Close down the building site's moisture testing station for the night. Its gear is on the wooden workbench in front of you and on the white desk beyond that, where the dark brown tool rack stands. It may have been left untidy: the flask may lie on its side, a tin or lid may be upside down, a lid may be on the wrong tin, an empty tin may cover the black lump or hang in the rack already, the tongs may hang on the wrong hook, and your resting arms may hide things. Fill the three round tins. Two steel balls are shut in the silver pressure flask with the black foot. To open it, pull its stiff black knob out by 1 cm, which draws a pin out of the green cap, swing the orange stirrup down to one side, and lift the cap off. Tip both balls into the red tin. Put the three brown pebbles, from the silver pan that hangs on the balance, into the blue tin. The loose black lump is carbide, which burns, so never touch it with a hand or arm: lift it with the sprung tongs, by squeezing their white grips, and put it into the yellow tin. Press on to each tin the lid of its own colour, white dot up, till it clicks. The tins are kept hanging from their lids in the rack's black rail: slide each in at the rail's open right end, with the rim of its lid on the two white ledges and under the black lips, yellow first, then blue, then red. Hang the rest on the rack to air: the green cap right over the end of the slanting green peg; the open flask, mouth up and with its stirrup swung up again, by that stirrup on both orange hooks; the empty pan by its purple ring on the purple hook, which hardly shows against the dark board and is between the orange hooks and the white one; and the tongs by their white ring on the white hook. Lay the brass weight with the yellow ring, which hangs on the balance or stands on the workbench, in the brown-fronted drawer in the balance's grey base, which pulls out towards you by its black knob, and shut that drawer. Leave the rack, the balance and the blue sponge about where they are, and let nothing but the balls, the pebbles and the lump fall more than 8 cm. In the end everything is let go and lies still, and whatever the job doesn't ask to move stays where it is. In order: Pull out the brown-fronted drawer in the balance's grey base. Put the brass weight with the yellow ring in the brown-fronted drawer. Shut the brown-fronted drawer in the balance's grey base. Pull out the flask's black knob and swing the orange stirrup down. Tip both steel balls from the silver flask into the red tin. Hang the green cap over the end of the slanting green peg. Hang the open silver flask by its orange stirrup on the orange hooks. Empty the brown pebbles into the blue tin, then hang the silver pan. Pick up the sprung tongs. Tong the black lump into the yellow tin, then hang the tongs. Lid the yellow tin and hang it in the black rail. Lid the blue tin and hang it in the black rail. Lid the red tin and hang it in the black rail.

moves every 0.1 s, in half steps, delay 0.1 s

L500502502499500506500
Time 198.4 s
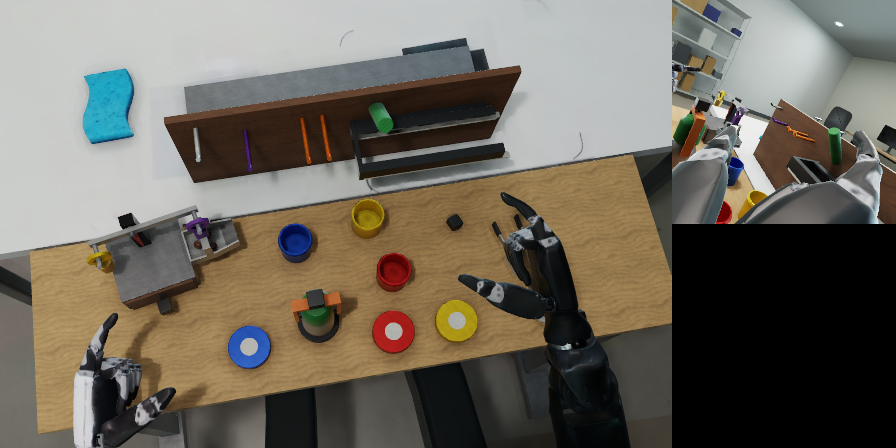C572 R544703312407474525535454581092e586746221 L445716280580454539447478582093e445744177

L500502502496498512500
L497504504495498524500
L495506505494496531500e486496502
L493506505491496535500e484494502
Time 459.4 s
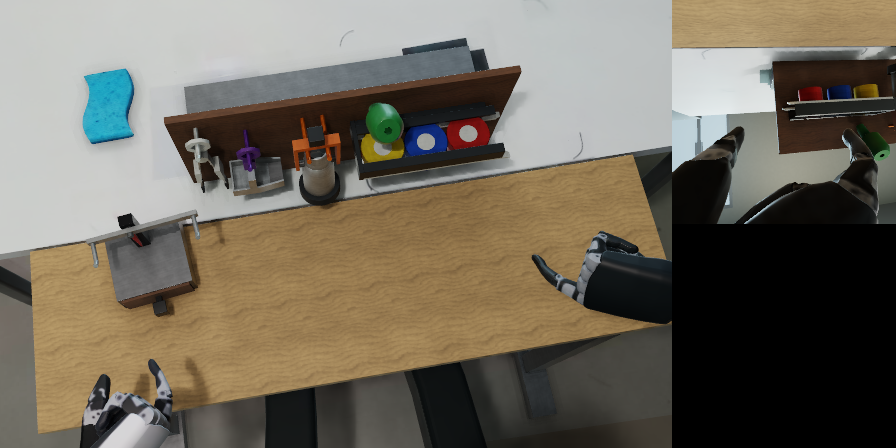C572 R574715311472554579405494470079e644649256 L441714275467534588594505534045e391687177

R543516467e529518447
R548536460493506495500
R543538463493506495500
R527516479
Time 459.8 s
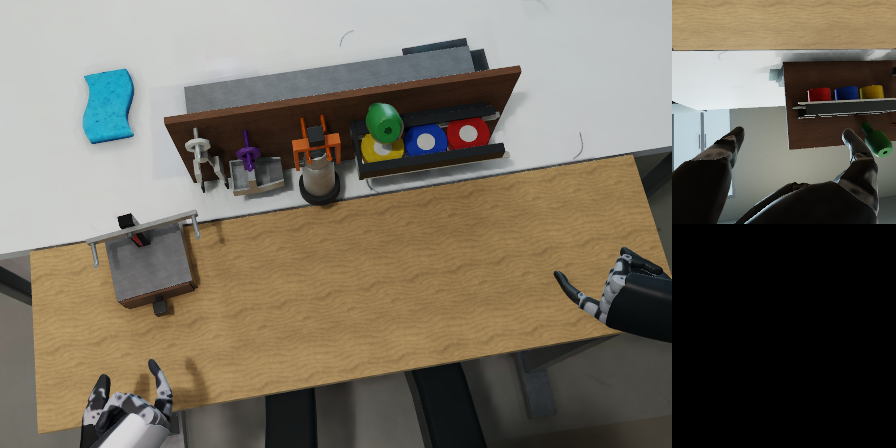C572 R579716307472552581405494471079e648651250 L441714275467534588594505534045e391687177

R520510485
R518508484503500496500e512510473
R518508484e514512472
R528530473492504497500
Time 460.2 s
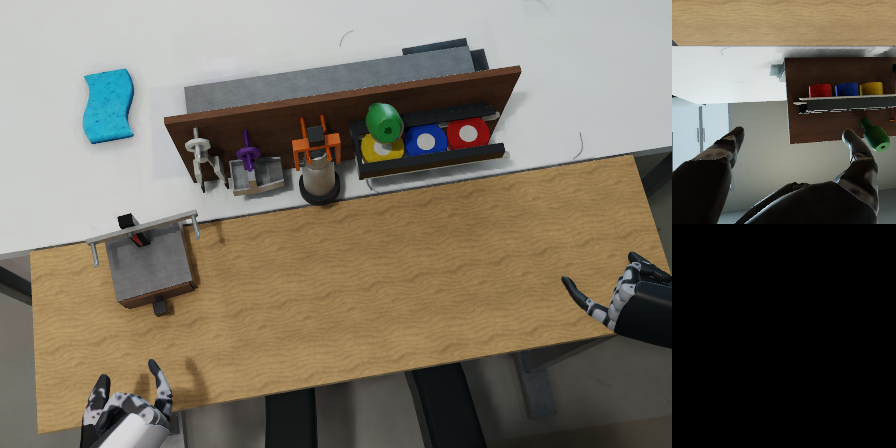C572 R581714306471548583405495470079e649651247 L441714275467534588594505534045e391687177

R528536472491504495500
R516514486
R511506493
R506504497
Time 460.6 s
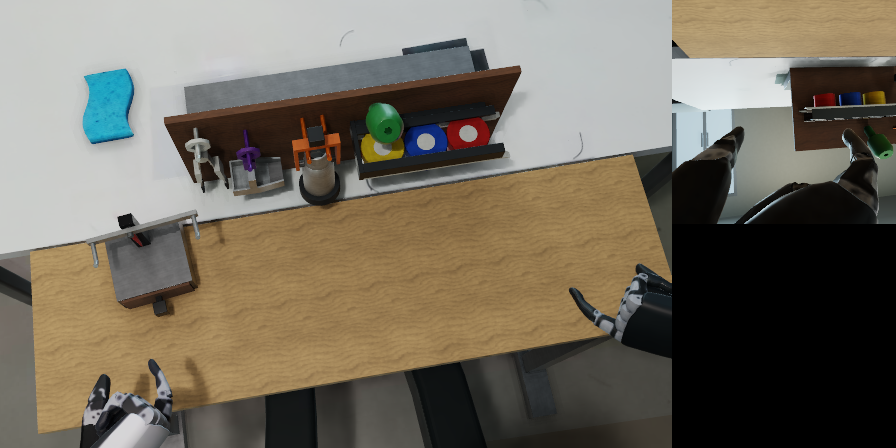C572 R584718303473551581404495471079e650652244 L441714275467534588594505534045e391687177

R505504497
R505504497
R505504497
R505504497
R505504497
R504502499
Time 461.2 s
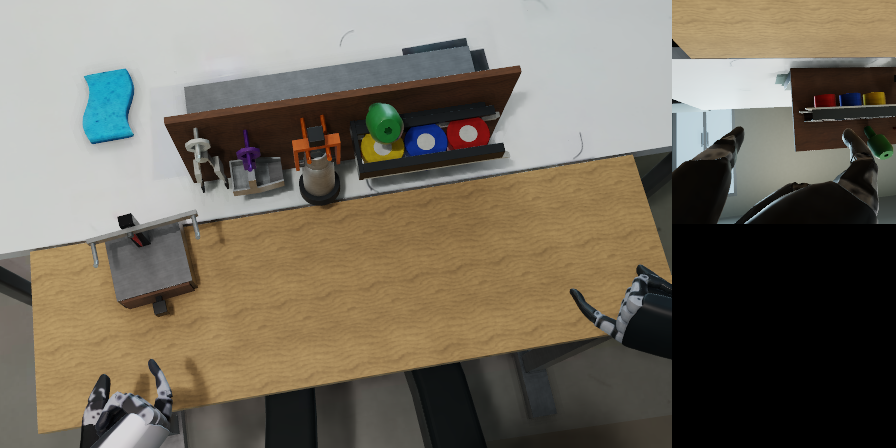C572 R584718302473551581404495471079e650652244 L441714275467534588594505534045e391687177

hold
hold
hold
hold
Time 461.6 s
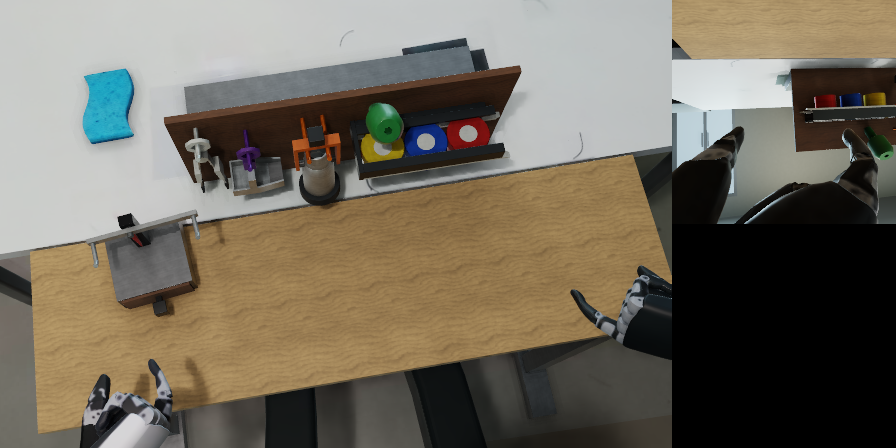C572 R584718302473551581404496471079e650652244 L441714275467534588594505534045e391687177

hold
hold
hold
hold
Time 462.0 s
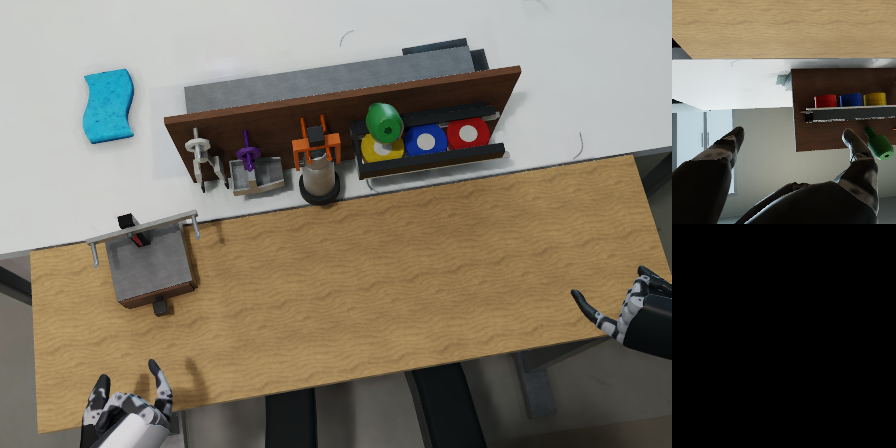C572 R584718302473551581404496471079e650652244 L441714275467534588594505534045e391687177

hold
hold
hold
hold
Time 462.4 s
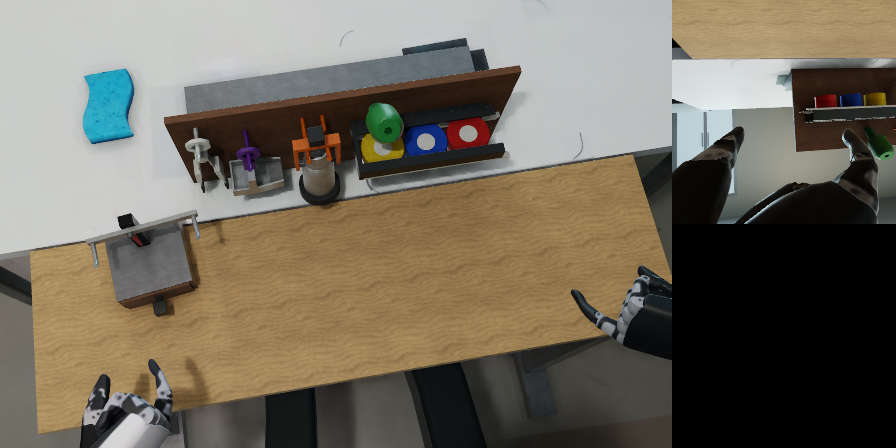C572 R584718302473551581404496471079e650652244 L441714275467534588594505534045e391687177

done
